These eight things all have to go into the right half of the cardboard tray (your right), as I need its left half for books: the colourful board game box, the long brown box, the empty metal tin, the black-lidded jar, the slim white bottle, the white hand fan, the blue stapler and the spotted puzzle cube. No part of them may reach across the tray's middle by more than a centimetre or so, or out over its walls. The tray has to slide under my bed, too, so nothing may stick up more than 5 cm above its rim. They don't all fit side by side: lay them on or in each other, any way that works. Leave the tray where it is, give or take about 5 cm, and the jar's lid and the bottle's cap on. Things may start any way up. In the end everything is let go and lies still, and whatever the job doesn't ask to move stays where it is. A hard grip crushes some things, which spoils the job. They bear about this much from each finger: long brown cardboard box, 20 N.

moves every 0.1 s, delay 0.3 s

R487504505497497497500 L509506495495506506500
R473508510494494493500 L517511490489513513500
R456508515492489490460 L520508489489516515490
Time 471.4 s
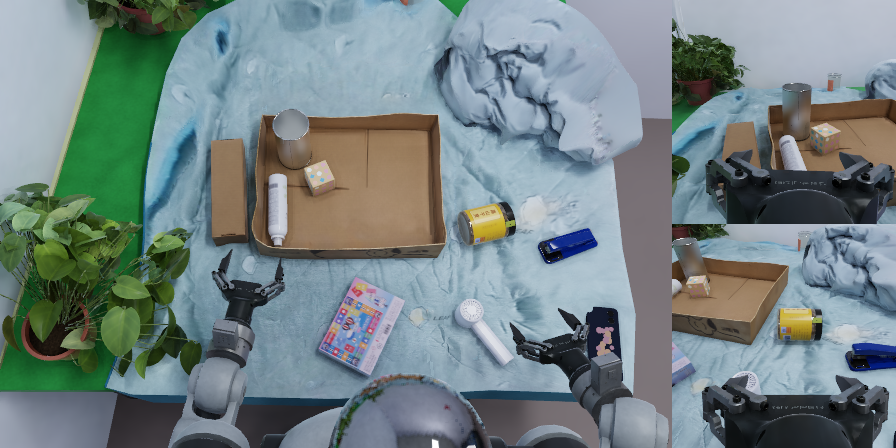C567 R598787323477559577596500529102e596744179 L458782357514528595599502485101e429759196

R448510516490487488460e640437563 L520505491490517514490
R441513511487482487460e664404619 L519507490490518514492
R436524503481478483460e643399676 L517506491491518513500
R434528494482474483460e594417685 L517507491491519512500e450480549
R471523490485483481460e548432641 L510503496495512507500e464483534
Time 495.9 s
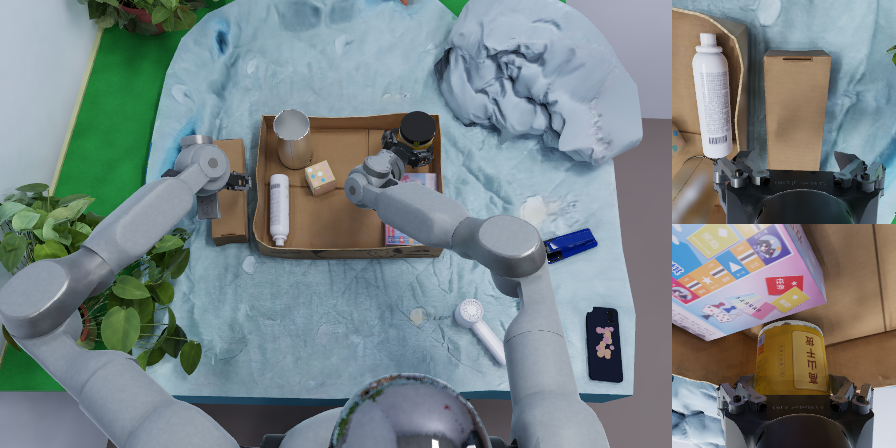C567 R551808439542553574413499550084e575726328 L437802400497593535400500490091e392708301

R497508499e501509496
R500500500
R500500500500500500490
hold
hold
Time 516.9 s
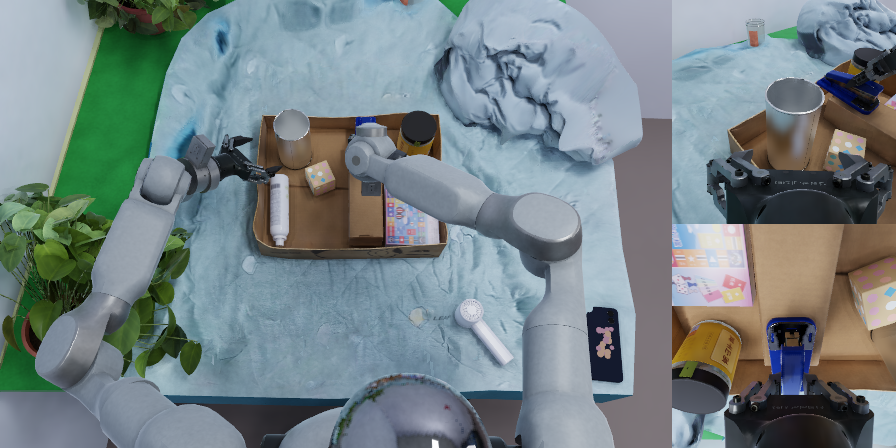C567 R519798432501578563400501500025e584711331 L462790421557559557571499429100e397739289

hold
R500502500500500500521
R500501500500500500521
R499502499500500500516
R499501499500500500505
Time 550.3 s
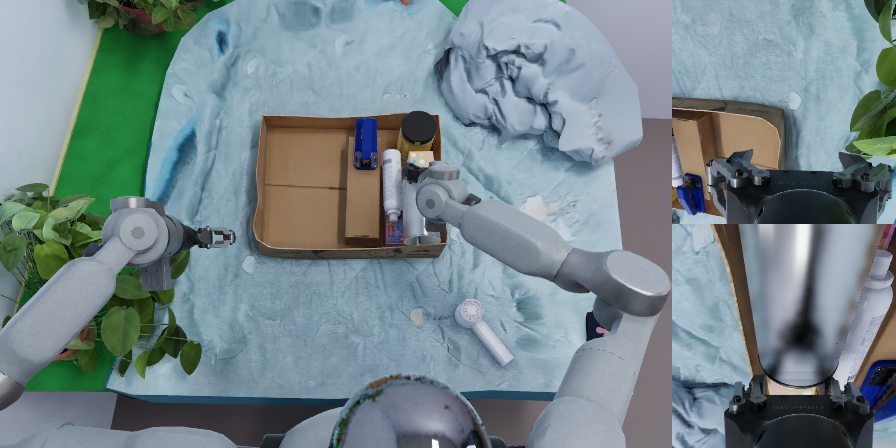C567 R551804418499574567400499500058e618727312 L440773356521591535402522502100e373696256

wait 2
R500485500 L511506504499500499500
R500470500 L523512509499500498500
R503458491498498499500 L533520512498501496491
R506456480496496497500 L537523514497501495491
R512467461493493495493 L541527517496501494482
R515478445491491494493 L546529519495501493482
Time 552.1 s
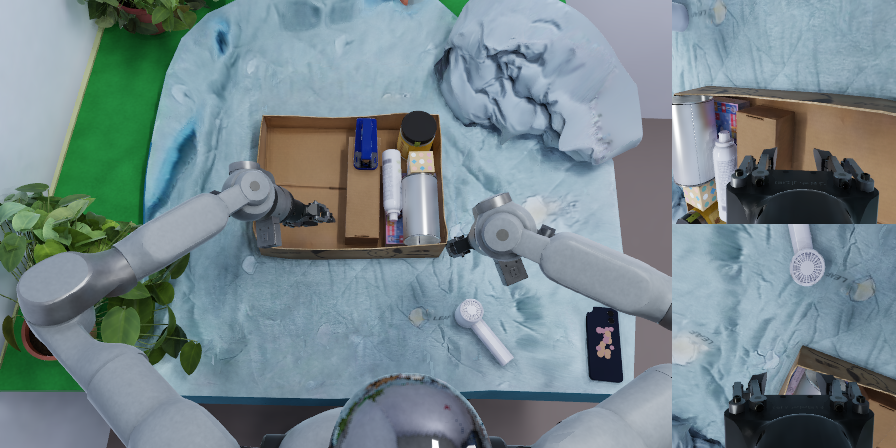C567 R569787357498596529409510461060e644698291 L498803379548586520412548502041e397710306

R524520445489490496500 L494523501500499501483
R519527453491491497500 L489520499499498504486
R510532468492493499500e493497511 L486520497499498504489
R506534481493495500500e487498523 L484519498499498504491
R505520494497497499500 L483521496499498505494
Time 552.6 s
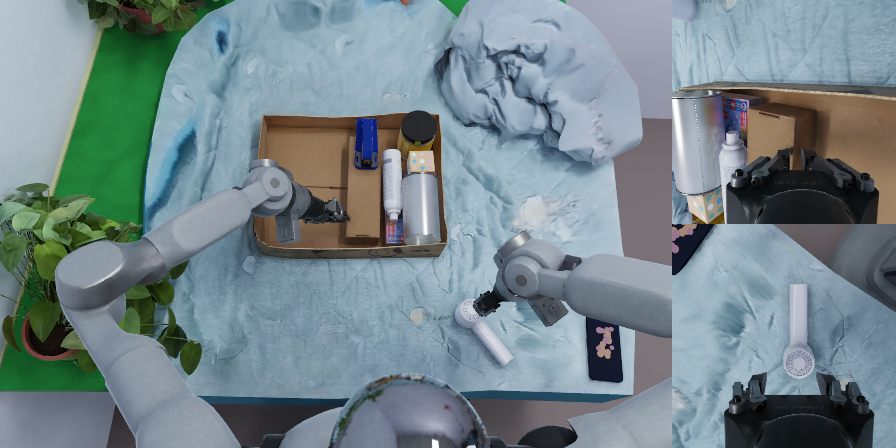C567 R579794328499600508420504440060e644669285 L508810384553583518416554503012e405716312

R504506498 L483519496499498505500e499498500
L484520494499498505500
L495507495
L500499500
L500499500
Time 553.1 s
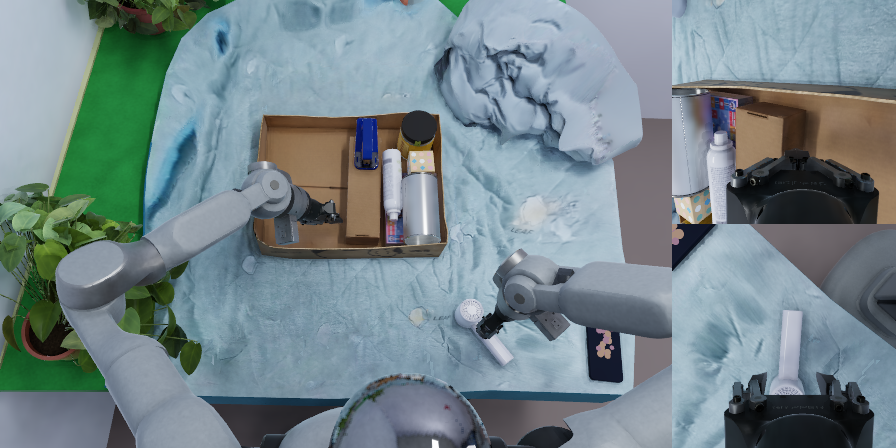C567 R582804320499600501424500435060e641668289 L505813384551584519414552501000e405716312

hold
L503500500
L506500500
L508500499
L507501499
L507501499
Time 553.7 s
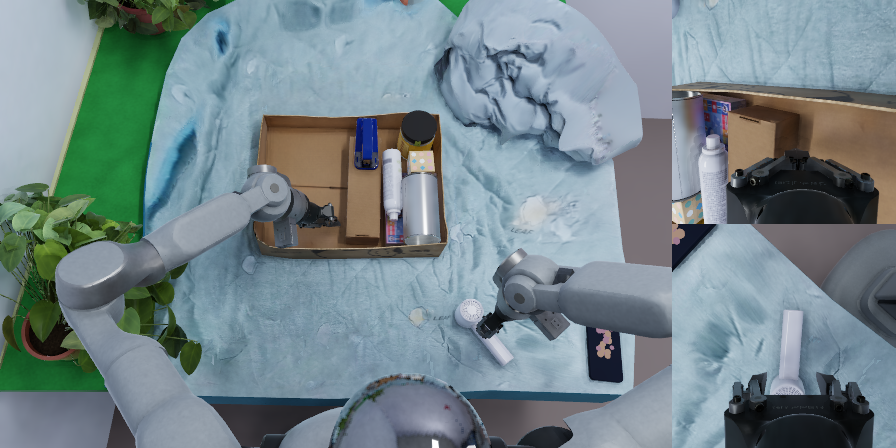C567 R582804320499600501424500435060e641668289 L504815383549585519414550500000e405716312

L507501498
L504501498e503495504
L502501498e502495503
hold
hold
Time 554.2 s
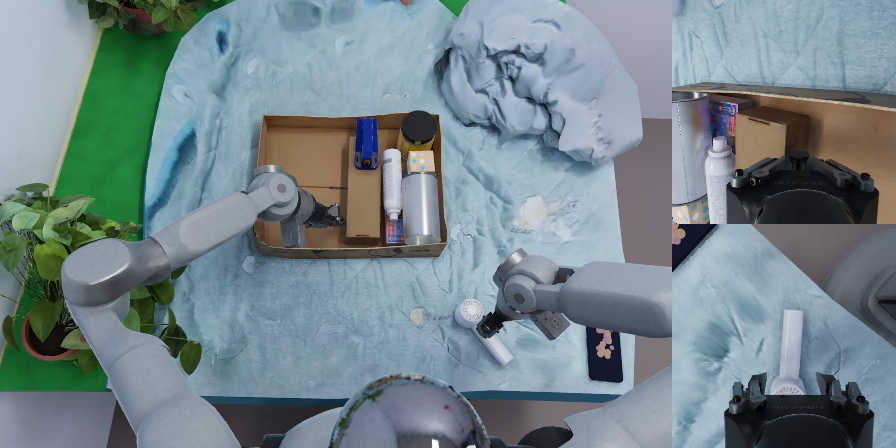C567 R582804321499600501424500435060e641668289 L507815383549585519414550500000e407716313

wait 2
L503500499
L505500500
L505500500
L503501500
hold
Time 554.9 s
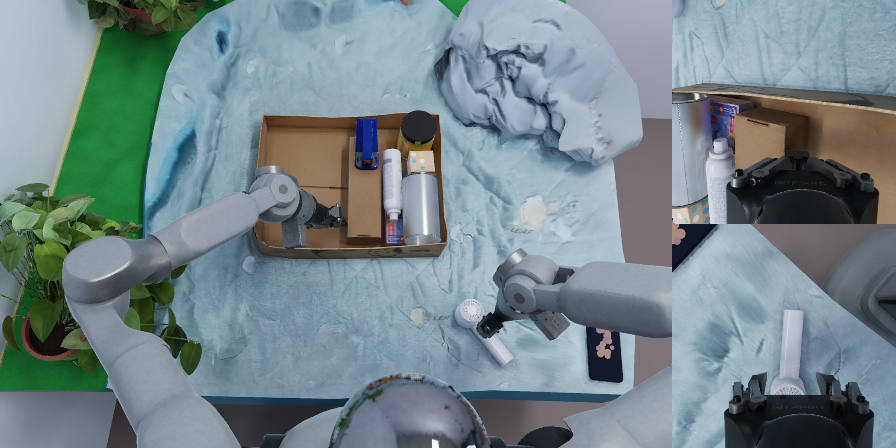C567 R582804321499600501424500435060e641668289 L508815382550585518414550500000e407715314

hold
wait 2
R499511501500503500500 L490496501
R498521503500506500500 L482491501
R499526500499505500500e482501527 L475479502501499502500
R500526500499503500500e480499528 L477470500501500504500
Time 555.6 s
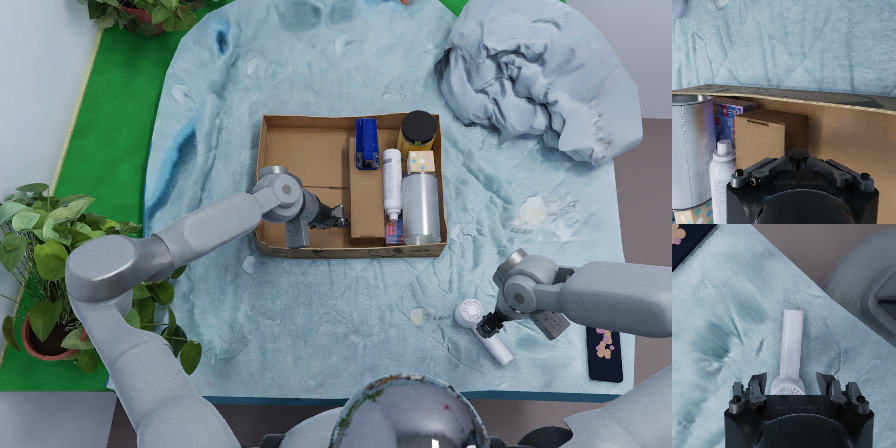C567 R582805321499600502423500436060e640668290 L509815382550585518414550500000e407714314

R503523498 L479461498502500506540
R502521496 L480456497503500507540
R500517497e488504515 L476456496503500508540
R499514498e487500515 L471459496503500508540
R501510498 L465465496503500508540
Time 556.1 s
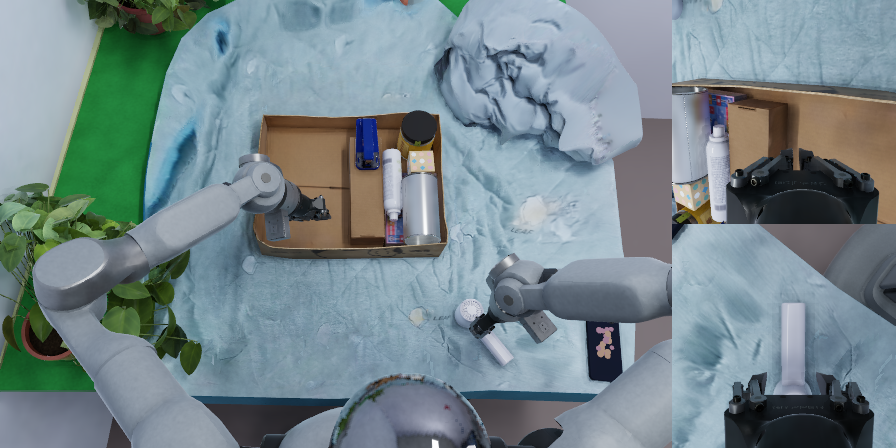C567 R581816322499600501420500440060e634671300 L496802382542588520410543499018e400707310

R501507497 L462470496503500509540
R500504497499500500460 L462476496503500508532
R500502498500500500460e493496505 L462480496502500507519
R500501498500500500462e493494505 L466485496501500506508
R501500498499500500480 L473487497501500504500
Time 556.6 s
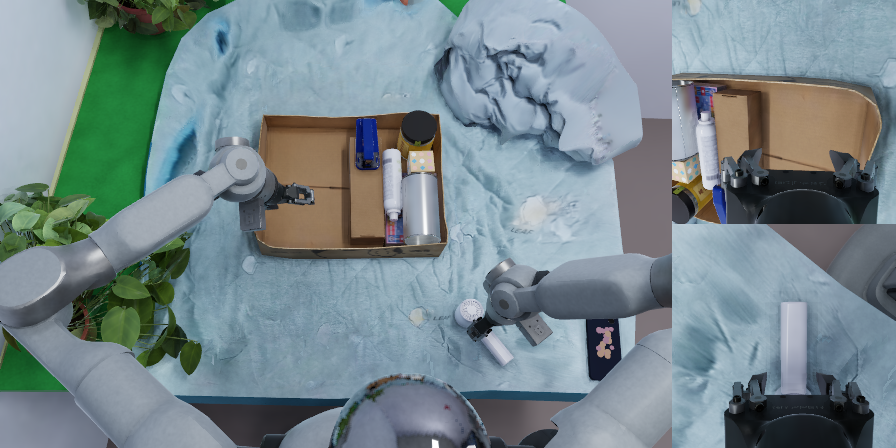C567 R581821322500600501420500440054e630672305 L478784381527593525404528500087e392697302

R500500498499500501480 L486493497
R500500499500500500480 L496498499
hold
hold
hold
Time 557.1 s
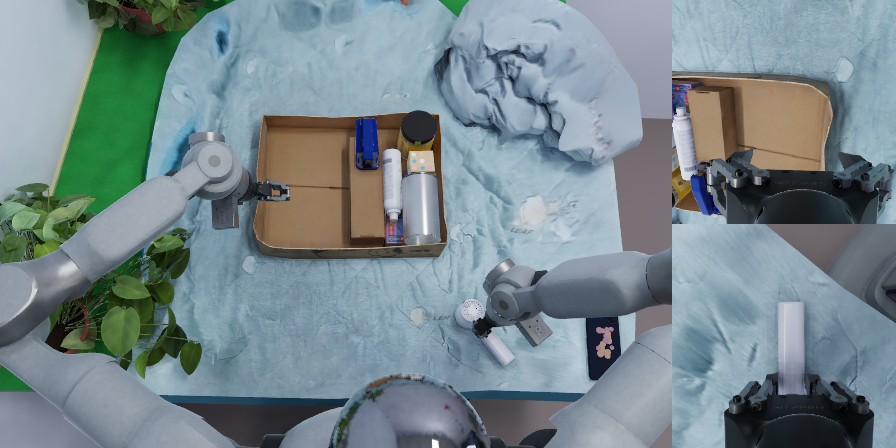C567 R581821322499600501420500440030e629671306 L465778380520594527402521499100e387693296

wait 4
R500487500500501500490
R499473501500502500490
R497460506501504500490
R495453508501505500490
R487448519502507501490e488459484
R479446528503508500490e477456491
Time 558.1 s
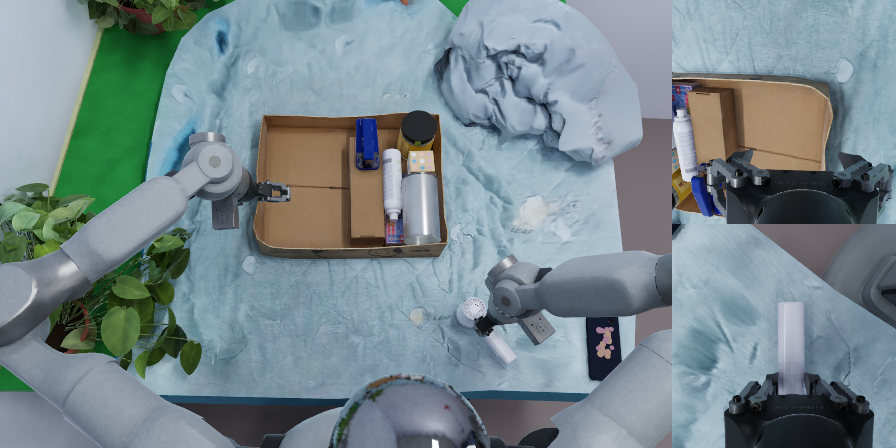C567 R581814321500600500418500442030e629665303 L465778380520594527402521500100e387693296

R474454539503507499490
R468462545503508500490
R464473552503509499490e455479521
R461480554503509499490e449485526
R460488556503509499490
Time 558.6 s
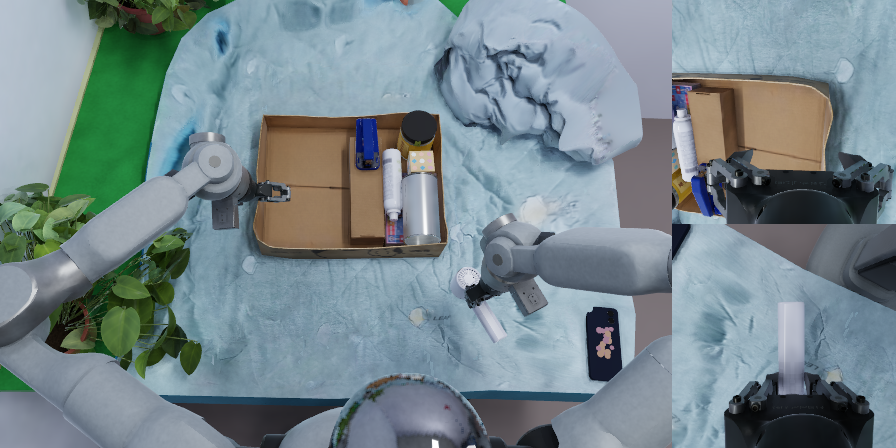C567 R571790331499600501410499456030e620648299 L465778380520594527402521500100e387693296

R460493555502509500490
R458498555502509500490
R458500555502510500490
R458504554502510500490e475535531
R459506555502509500490e483545531
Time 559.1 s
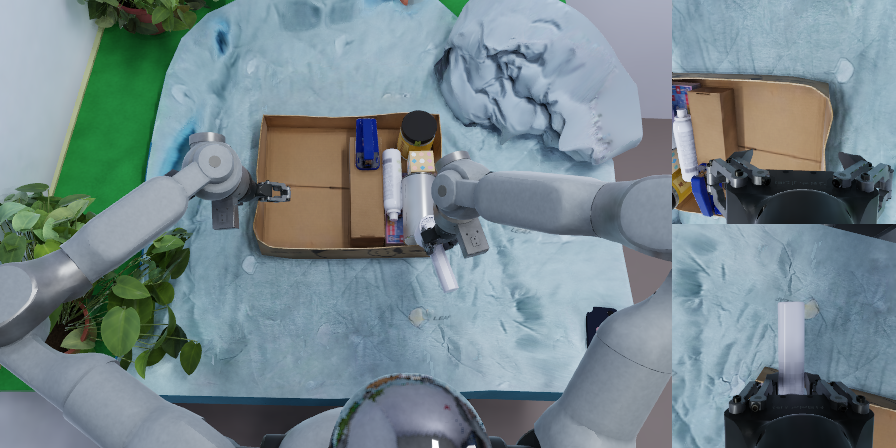C567 R550783356499600503404500473030e598645312 L465778380520594527402521500100e387693296

R456513550501509502490
R458516549502509501490
R468523540501508500490e479553522
R476527533501506500490e490558519
R484530518500506502490
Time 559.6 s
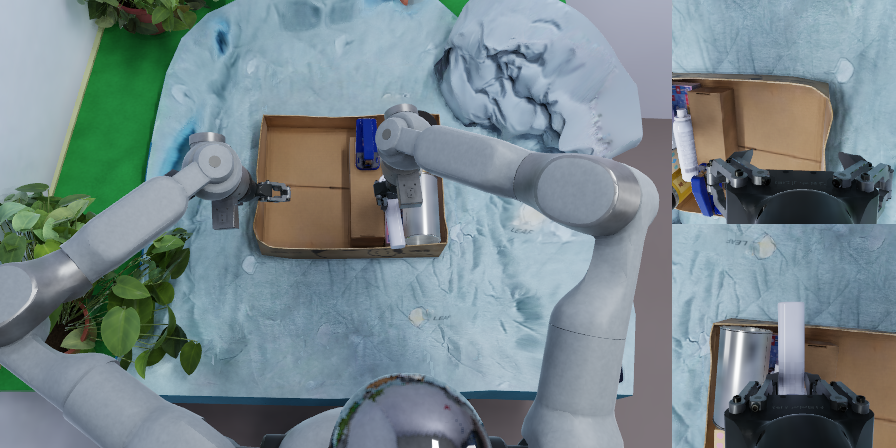C567 R528787381500600505401500490030e582661326 L465778380520594527402521500100e387693296

R491527510500504501490
R497515505e503522504
R500504503e507513502
R499499502
R501499502
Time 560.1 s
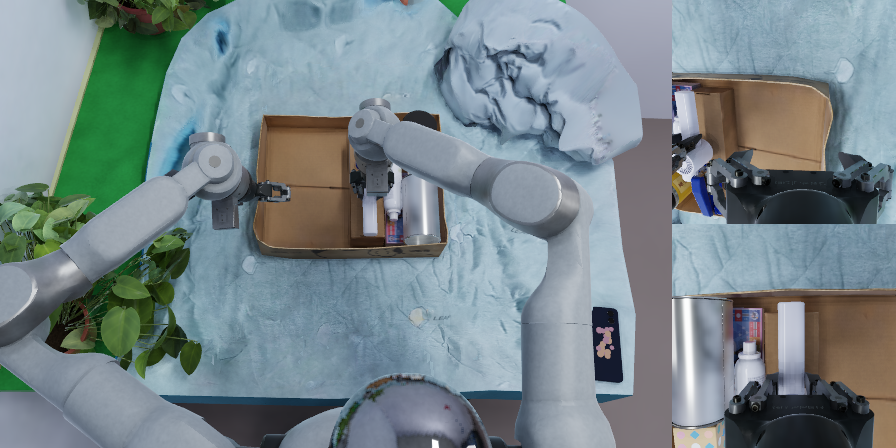C567 R519800392501600505400501498030e574681333 L465778380520594527402521500100e387693296

R502499502
R501499501
hold
hold
hold
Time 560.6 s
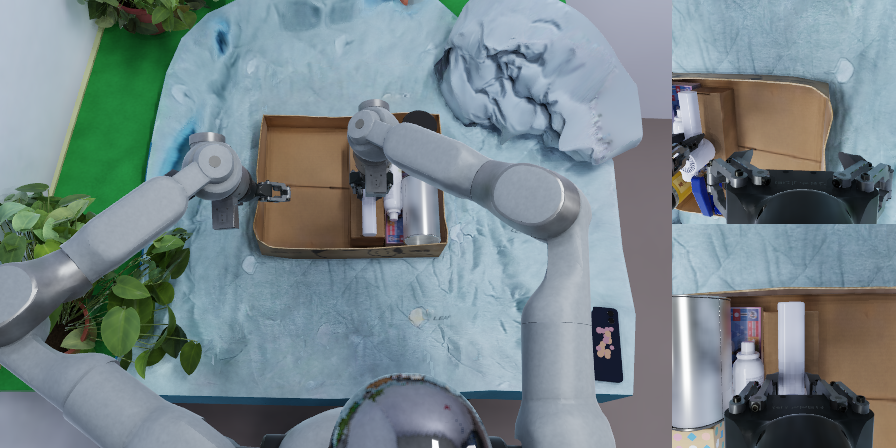C567 R519801392500600505400500499030e575684333 L465778380520594527402521500100e387693296

hold
R501502500
R501505500
R500506500e509514501
R500506500e510517501
R497506498
R498505499
R499505500
R499506500e507514500
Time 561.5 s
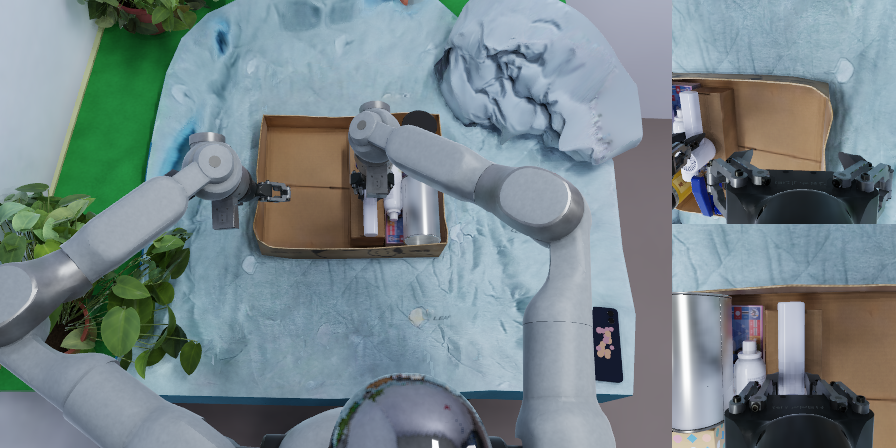C567 R520803393500600506400501499030e577689333 L465778380520594527402521500100e387693296

R498506499e508517500
R497506497
R498505499
R499506499
R499504499e504508500
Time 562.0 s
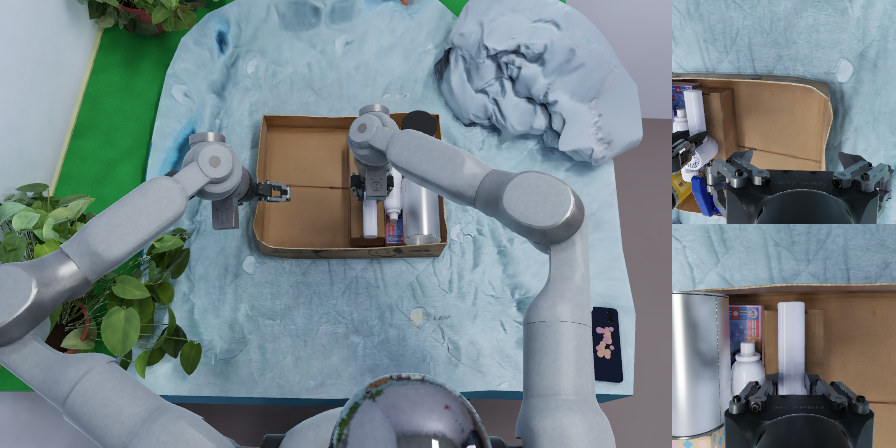C567 R520805393501600506400501499030e579694333 L465778380520594527402521500100e387693296

R500500500
R500500500
hold
hold
hold
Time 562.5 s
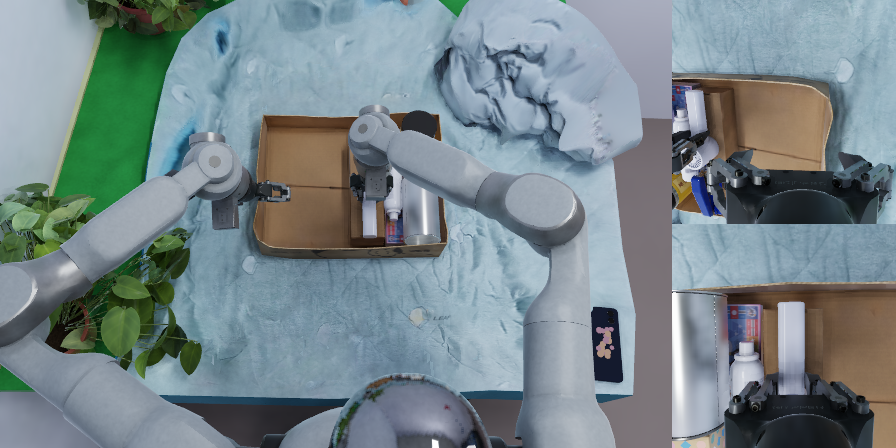C567 R519806393500600506400500499030e580696333 L465778380520594527402521500100e387693296

hold
R500501499500500499522
R500501499500500499522
R499501499500500500518
R500500500500500500505
hold
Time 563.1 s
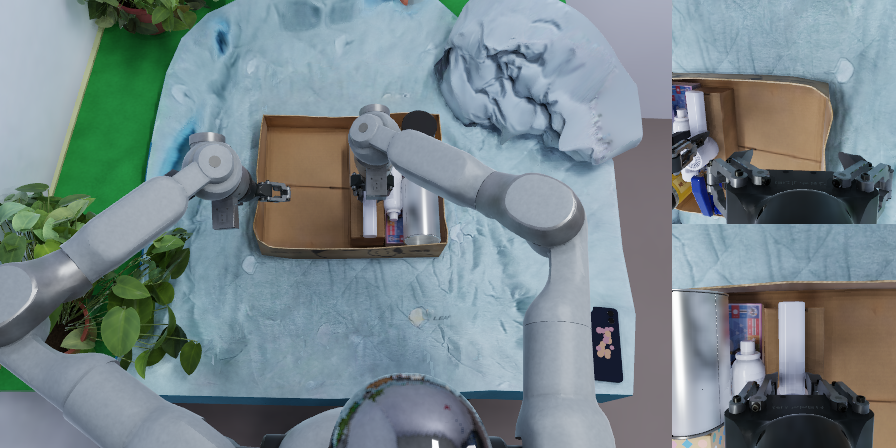C567 R520806393501600506400501499039e580696333 L465778380520594527402521500100e387693296

hold
hold
R500486500
R499473500
R504462498
R509459493e526485495
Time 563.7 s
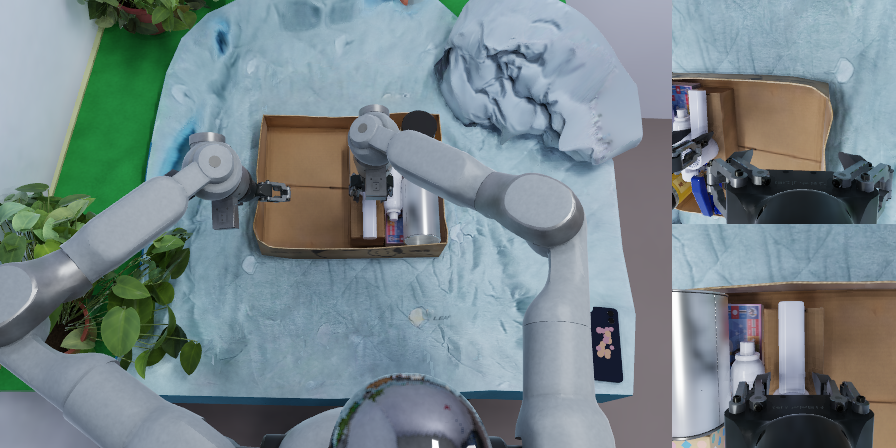C567 R520805393501600505400501499050e581695333 L465778380520594527402521500100e387693296

R526464482501499500540e544485489
R535470470501499501540
R544472464500499500539
R543472463500499500521
R543472464500500500509
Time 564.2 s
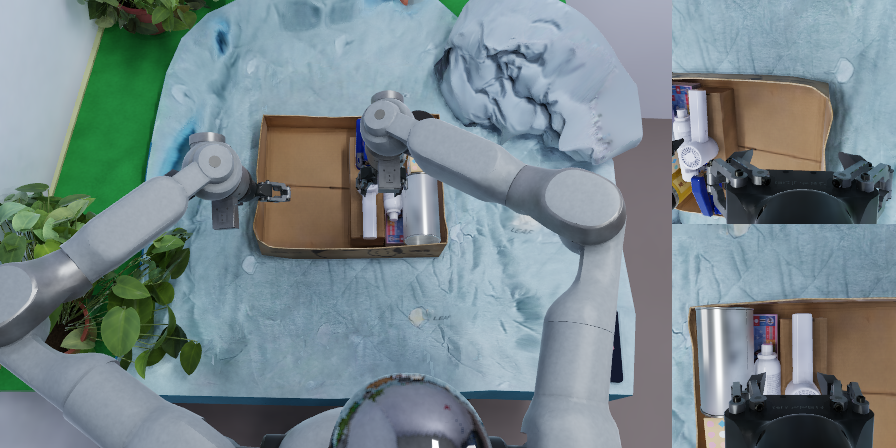C567 R527788388501600506400501499072e593687330 L465778380520594527402521500100e387693296

R543473463
R540475467
R536477470
R530481475e527481470
R525484479e521481472
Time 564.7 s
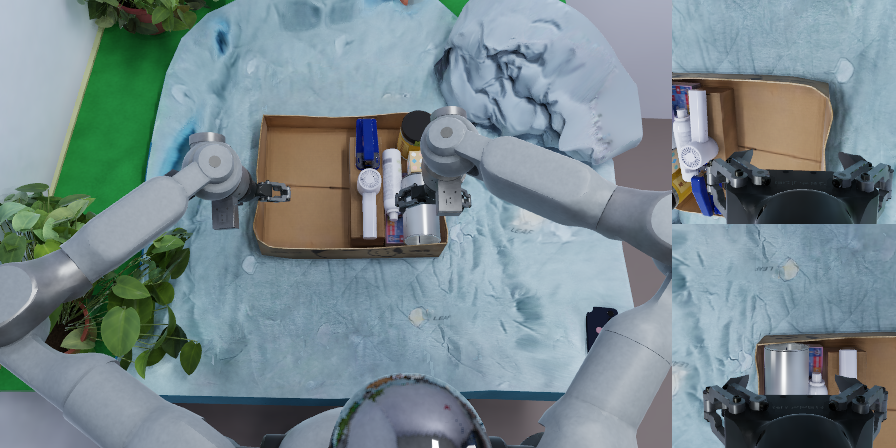C567 R550775370501600506400501500101e618677316 L465778380520594527402521500100e387693296

R514491488
R504497496
hold
hold
hold
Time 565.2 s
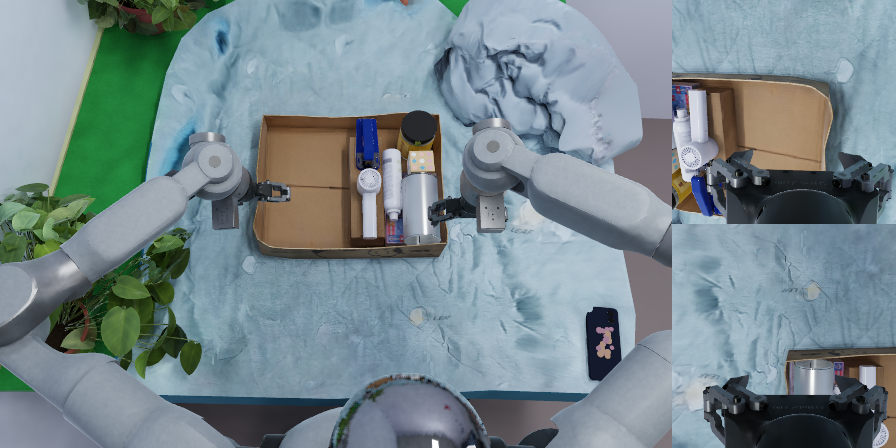C567 R562767360501600506400501500101e630670304 L465778380520594527402521500100e387693296

hold
hold
hold
hold
hold
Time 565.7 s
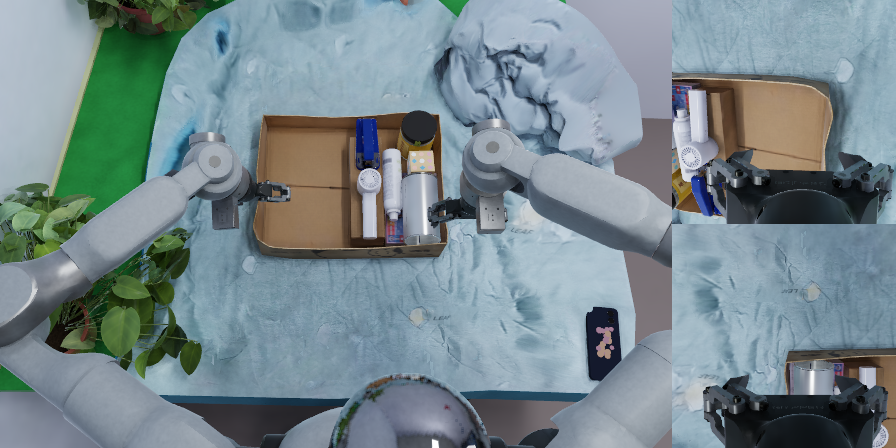C567 R562767360501600506400501499101e630670304 L465778380520594527402521500100e387693296

hold
hold
hold
hold
hold
